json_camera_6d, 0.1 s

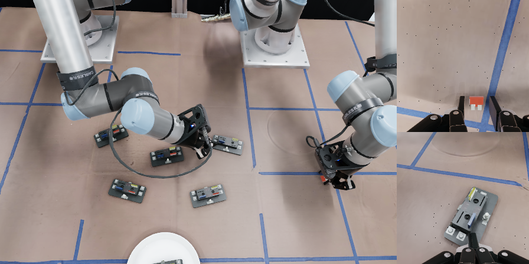R 44 37 881, 62 25 74, 23 85 -48, 0. L 380 134 851, -6 49 87, -22 -86 47, 32. Camera 798, 6 -50 -86
{"right": {"position": [0.044, 0.037, 0.881], "rotation": [0.748, -0.467, -0.471, 0.231, 0.849, -0.475], "gripper": 0.000}, "left": {"position": [0.380, 0.134, 0.851], "rotation": [-0.975, 0.159, -0.157, -0.216, -0.856, 0.470], "gripper": 0.032}}

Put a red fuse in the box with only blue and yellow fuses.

{"right": {"position": [0.044, 0.037, 0.881], "rotation": [0.748, -0.467, -0.472, 0.231, 0.849, -0.475], "gripper": 0.000}, "left": {"position": [0.379, 0.136, 0.854], "rotation": [-0.974, 0.160, -0.158, -0.216, -0.856, 0.470], "gripper": 0.032}}
